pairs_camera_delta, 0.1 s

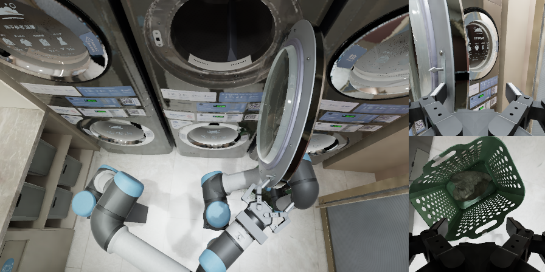R 523 367 1651, 0 37 93, 25 90 -36, 85. L 227 172 703, 73 -63 25, 68 68 -27, 85. Camera 2198, 0 -37 -93

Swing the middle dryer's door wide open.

R: position x=+0 y=+0 z=+0 rotation rx=+0.0 ry=-0.1 rz=+0.1 | L: position x=+1 y=+2 z=+1 rotation rx=+0.1 ry=-0.2 rz=-0.1 grip=+1
